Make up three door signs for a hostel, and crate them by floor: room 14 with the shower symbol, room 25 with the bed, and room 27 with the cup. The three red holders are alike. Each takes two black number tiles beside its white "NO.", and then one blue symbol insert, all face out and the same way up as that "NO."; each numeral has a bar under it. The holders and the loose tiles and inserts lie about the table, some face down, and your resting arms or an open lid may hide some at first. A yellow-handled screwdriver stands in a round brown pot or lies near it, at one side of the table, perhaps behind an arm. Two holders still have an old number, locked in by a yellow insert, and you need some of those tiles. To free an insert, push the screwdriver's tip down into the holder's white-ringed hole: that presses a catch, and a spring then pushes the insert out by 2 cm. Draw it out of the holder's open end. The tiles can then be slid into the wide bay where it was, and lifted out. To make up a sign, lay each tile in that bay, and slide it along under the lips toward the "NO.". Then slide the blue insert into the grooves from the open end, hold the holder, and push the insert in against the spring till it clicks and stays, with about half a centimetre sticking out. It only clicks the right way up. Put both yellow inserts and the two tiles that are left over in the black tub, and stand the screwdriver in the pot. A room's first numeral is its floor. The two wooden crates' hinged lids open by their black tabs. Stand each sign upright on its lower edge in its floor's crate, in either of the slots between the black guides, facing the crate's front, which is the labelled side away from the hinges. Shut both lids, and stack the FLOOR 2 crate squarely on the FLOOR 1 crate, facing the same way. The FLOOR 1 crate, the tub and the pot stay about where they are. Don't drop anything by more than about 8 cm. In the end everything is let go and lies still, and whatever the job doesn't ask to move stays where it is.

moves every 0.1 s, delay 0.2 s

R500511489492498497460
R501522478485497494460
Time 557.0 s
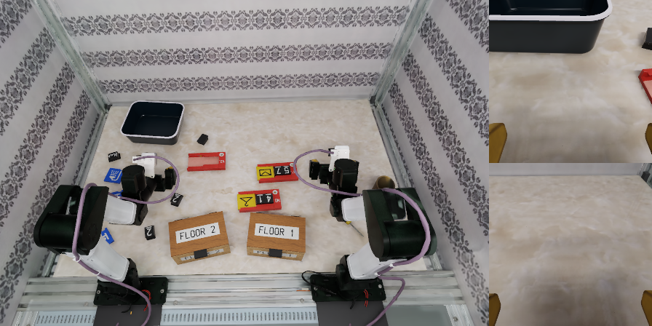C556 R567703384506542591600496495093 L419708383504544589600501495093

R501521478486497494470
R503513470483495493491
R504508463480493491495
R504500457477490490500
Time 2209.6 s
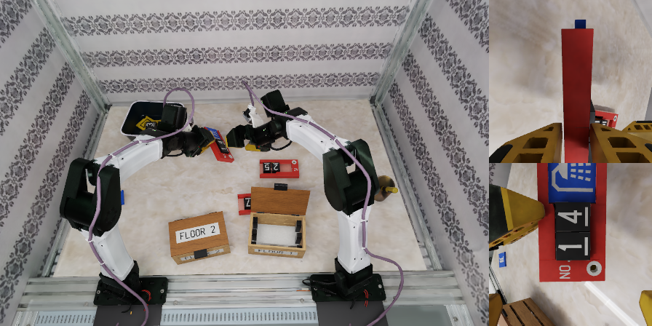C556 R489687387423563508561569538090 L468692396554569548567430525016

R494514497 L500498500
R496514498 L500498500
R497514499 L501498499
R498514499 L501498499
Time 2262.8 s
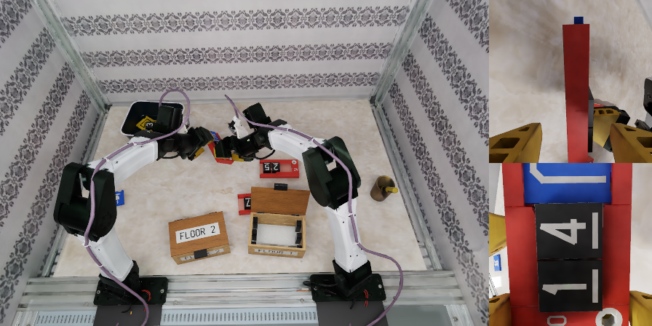C556 R476700386423563503560572535070 L465691393554570547567431527044

L505503507
L504500506
L503498505
L502497504
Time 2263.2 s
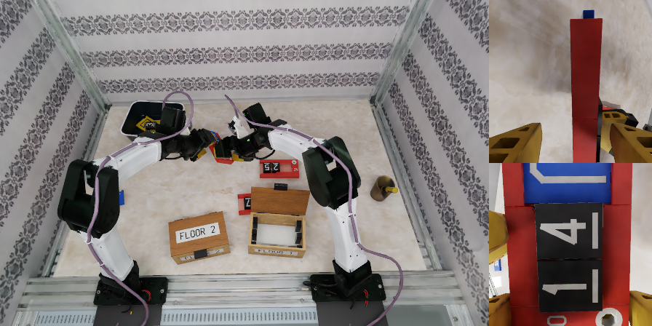C556 R476700386423563503560572535070 L466694394553571546567431527044

L502498504
L501498503
L501498503
L501498502
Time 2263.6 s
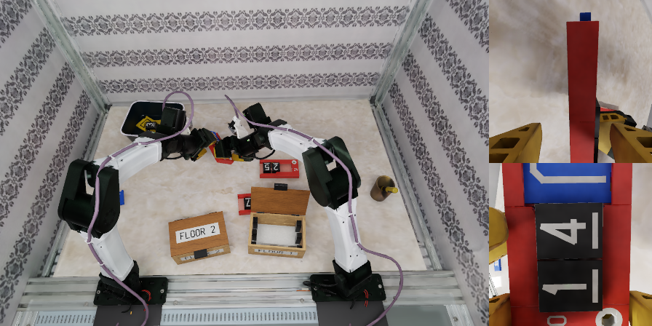C556 R476700386423563503560572535070 L467694394553570547567431527044

L501498502
L501498502
L500498501
L500498501
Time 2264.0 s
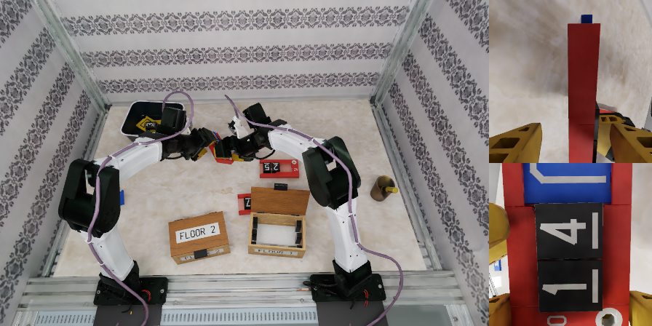C556 R476700386423563503560572535070 L467694394553570547566430529044

L500497501
L500497501
L500498501
L500498501
L500498501500501500464
L500498501500501500464
L500497501500500500481
L499499501499500501493
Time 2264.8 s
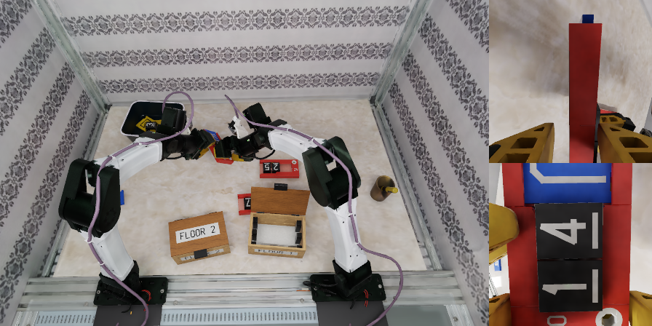C556 R476700386423563503560572535070 L467694395554570547566430529021

L499499501499500500493
L499500501500500500493
hold
hold
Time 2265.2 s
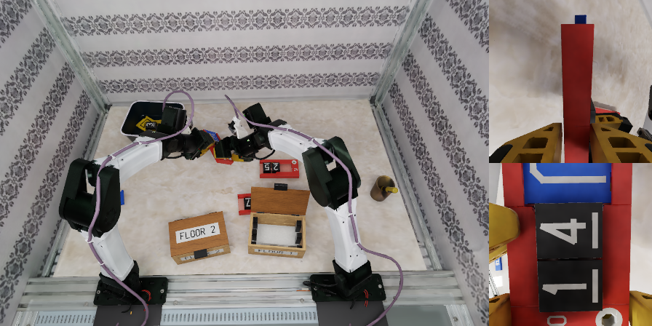C556 R476700386422563502560572535070 L467693395554570547566430529016

R501500502501500500522
R501500502501500500522
R501500502501500500515
R501502502 L501496500
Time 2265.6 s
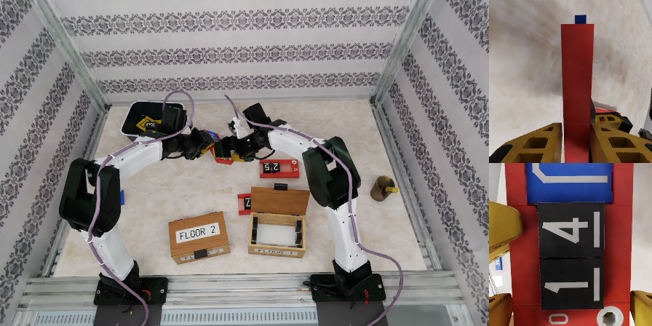C556 R476699386422563502559572536083 L467694395553571547566431529016

R501504502 L501495500
R501504502 L501496500
R510501499498500499500 L501496500
R519498497497500498500 L501495500
R527491495496500498500 L501496500
R533486493496500497500 L501496500
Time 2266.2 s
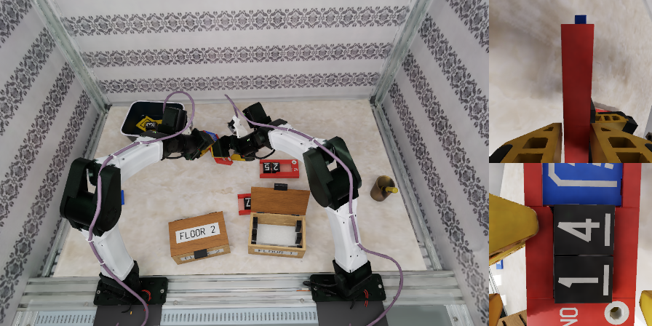C556 R476698386422562502558572538091 L467695395553571546566431530016

R532485491495500497500 L501496500
R525492489494500497500 L501496500
R519498490493500497500 L501496500
R515501493494502497500 L501496500
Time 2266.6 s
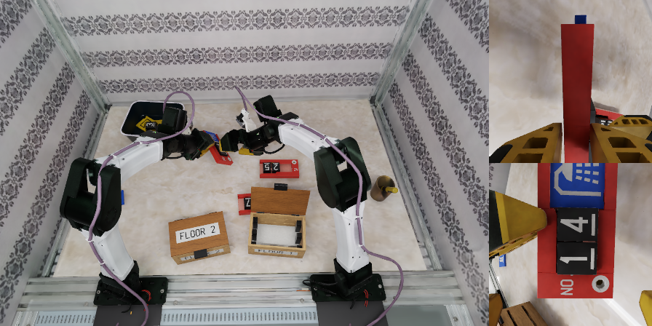C556 R484692387422562505559571539091 L467695395553571546566431530016

R514501495494502497500 L501496500
R508502495495502498500 L501496500
R503505494495501498500 L501496500
R499508494495500498500 L500496500
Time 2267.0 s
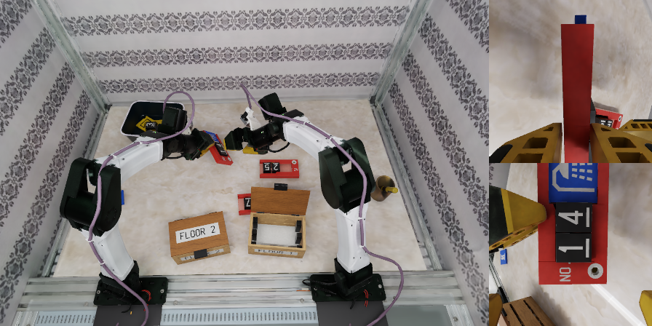C556 R487690387422562505559571537091 L467694395553571546566431529016

R497510494495500498500 L500497500
R496511495495501498500 L501497499
R495511495495501498500 L501497499
R496511495496501498500
R497511496496501498500
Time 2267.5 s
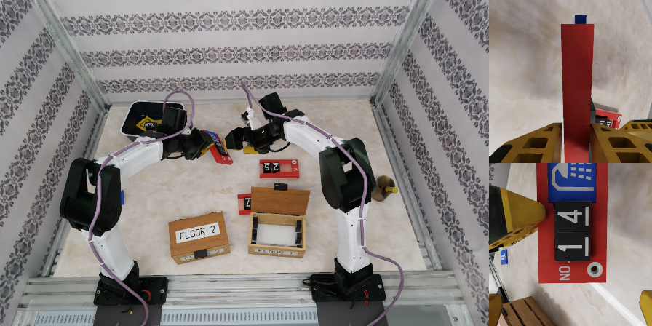C556 R487690387422562504559572537091 L467694395553570547566431529016

R499511497496501498500 L500502499
R499512497496501498500 L501502499
R499512497496501498500 L500502499
R499511497496501498500 L500502499
R500511498496501498500 L500502499
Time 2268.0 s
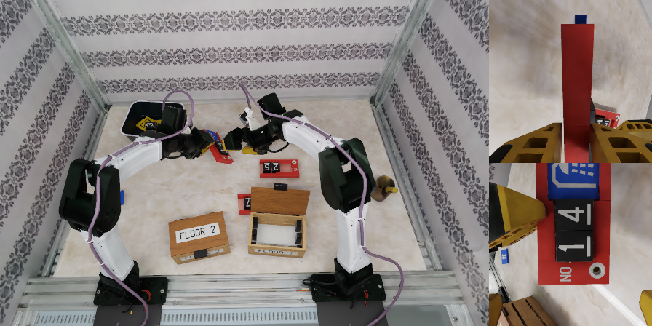C556 R486690386422562504559572537091 L467693395554570547566430528016

R501511499497501498500 L500502499
R501511499497501498500 L500502499
R502510500 L500502499
R501509500 L500502499
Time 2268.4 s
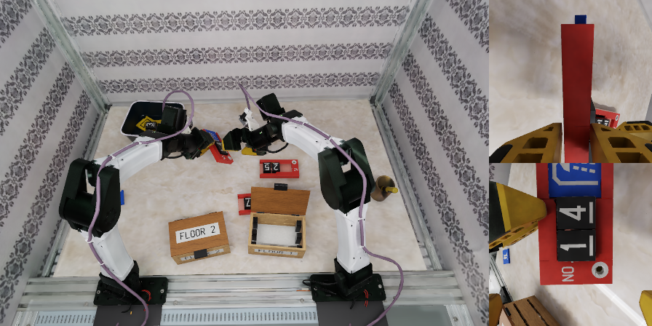C556 R486690385422563503559572535091 L467693395554570547566430528016

R501508500 L499502500
R501506500 L499502500
R501503500 L499502500
hold
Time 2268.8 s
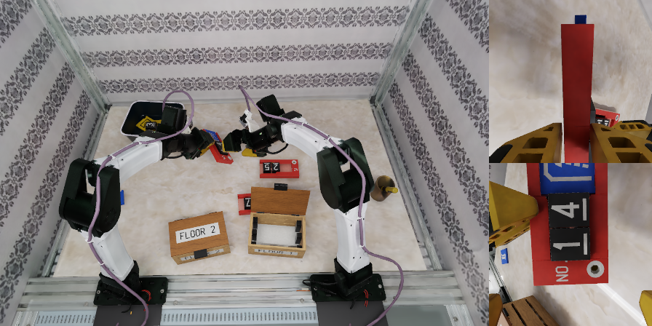C556 R486692386423563503560572534091 L467693395554570547566430528016

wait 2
R493503502501500501500
R487506504
R482509504502499502500
R481508505502499502500
R483503507504499503500
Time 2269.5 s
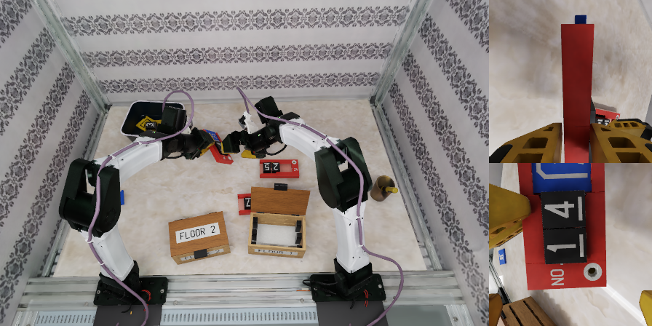C556 R484695385423564502561572533091 L467693395554570547566430528016

R486498508504500503500
R489494509505500503500
R490493508505500503500
R490494508505500503500
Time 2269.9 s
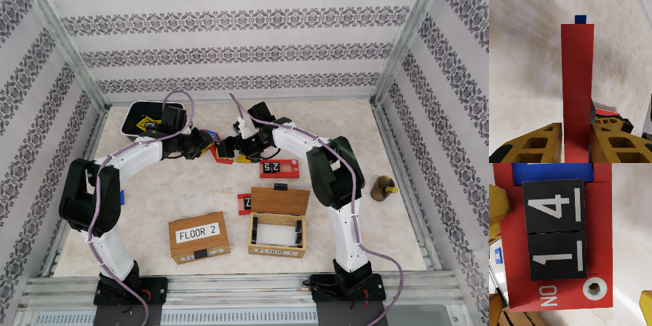C556 R480699384423564499561573532091 L467693395554570547566430528016

R489496507504500502500
R489497507504500502500
R490496507504500502500
R492493508504500503500
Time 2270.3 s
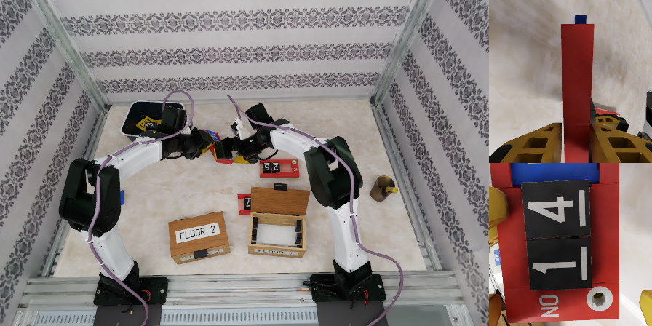C556 R478701384424565499561572533091 L467693395554570547566430528016

R494490509505500503500
R495489509505500503500
R495489509505500503500
R495489509504500503500
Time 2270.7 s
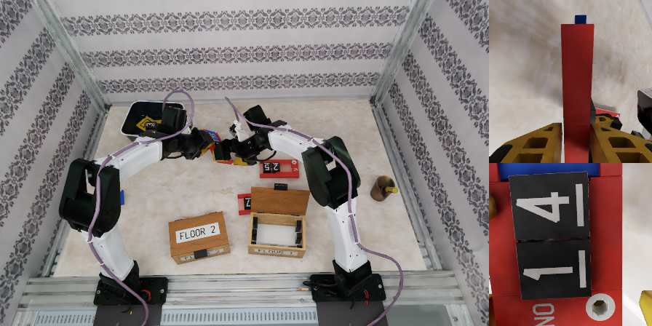C556 R478702384424565499561572532091 L467693395554570547566430528016

R496490508504500502500
R497491507503500502500
R498494504
R499497502
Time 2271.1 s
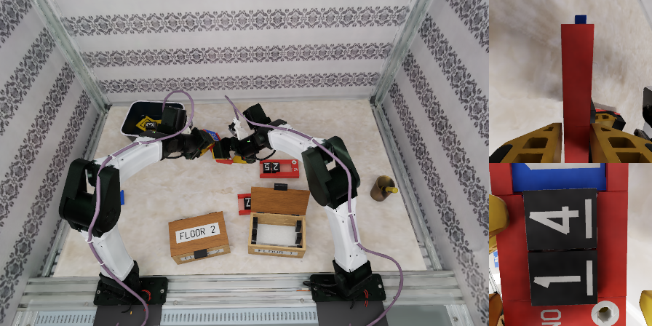C556 R477700385423564500560572534091 L467693395554570547566430528016

hold
hold
hold
hold
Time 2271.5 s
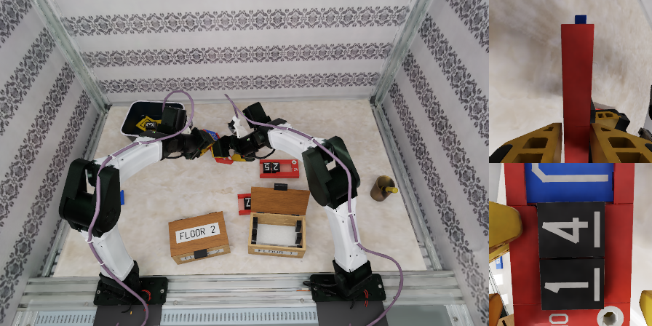C556 R476699386422563501559572535091 L467693395554570547566430528016

hold
R500501499500500500469
R501501499500500500469
R501501499500500500484
R500500499500500501490
R500500499500500501490
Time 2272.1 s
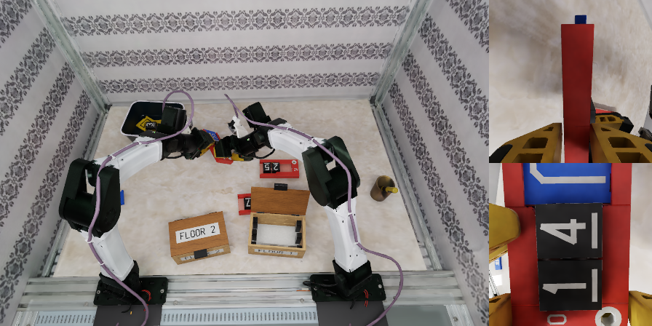C556 R476699386423563502560572535070 L467693395554570547566430528016

R500500499500500501490
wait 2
L500501500499500500522
L500501499499500500522
L500501499499500500515
R500496500
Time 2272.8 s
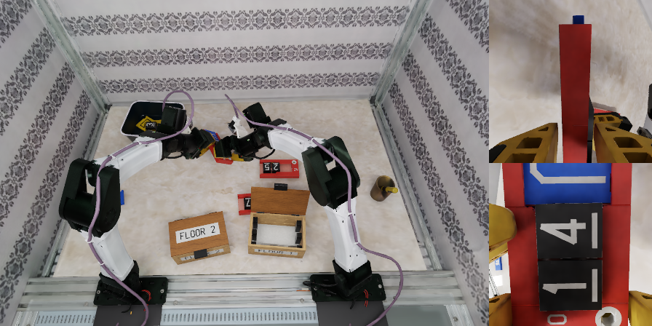C556 R476700386423563502560572534070 L467693395554569547566430528036

R499495501 L499502499
R499495501 L499502499
R499496500 L493499493497499502500
R499496500 L486496487495500502500
R499496500 L480487480495500502500
R500496500 L476477477497500502500
R500496500 L477471477
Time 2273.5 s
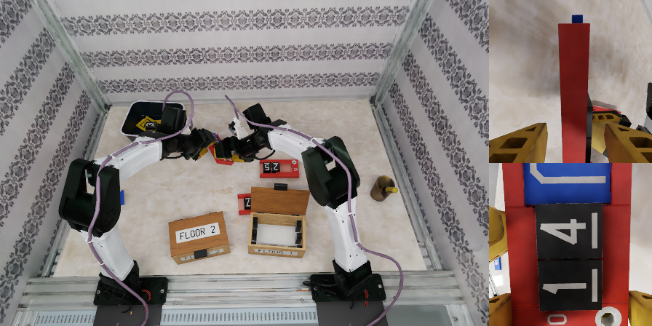C556 R476701386423563502560572534070 L466694393554571545566431530036

R500496500 L484479480
R500496500 L487488485498500502508
R500496500 L488494489498499502508
R500496500 L487492492499498502500
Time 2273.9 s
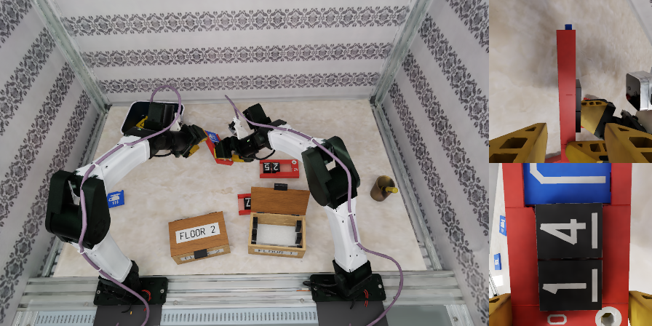C556 R476701386423563502560572534070 L461685391554570548566430528038

R500496500 L489489494
R500497500 L493493496
R499497500 L498497497500500501500
R500497500 L500500498
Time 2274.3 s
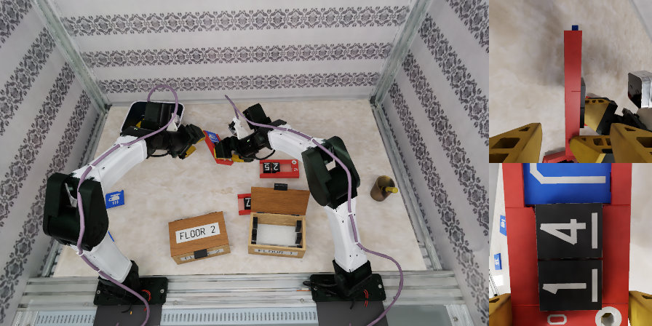C556 R476700386422563501560573534070 L459684390553571547566431530044

R500497500 L502501499
R500497501 L504503500
R500497500 L502503501
R500497500 L502503501
R500497500 L502503501
R500497500 L502504501
R500497500 L502504501
R500498500 L502504501
R500497500 L501504501
R500498500 L499504501
R500498500 L498504501
R500498500 L498503501
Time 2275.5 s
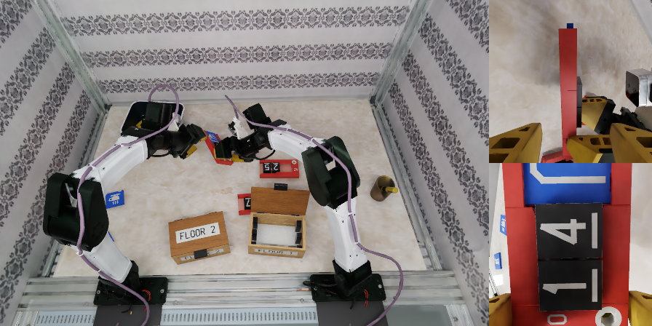C556 R476700386422563501559573535070 L460684390553570547566431529044

R500498500 L499502501
R500498500
R500498500
hold
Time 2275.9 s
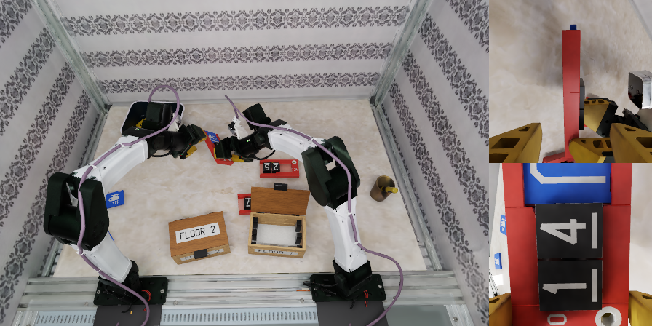C556 R476700386422563501559573535070 L460684390552571547566431529044

hold
hold
hold
hold
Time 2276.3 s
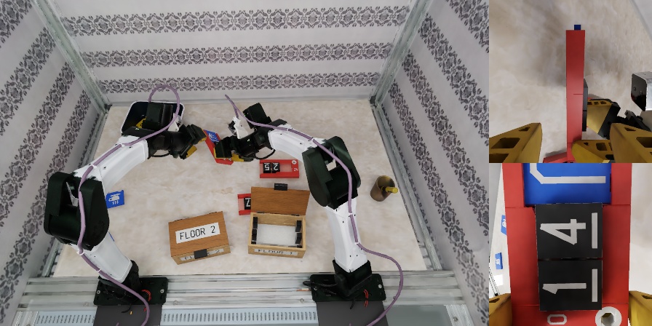C556 R476700386422563502559573535070 L460685390552571547566431530044

L505503504501501499500
L510506509502500498500
L513512510
L512513509
L509512507501500499500
L506511506
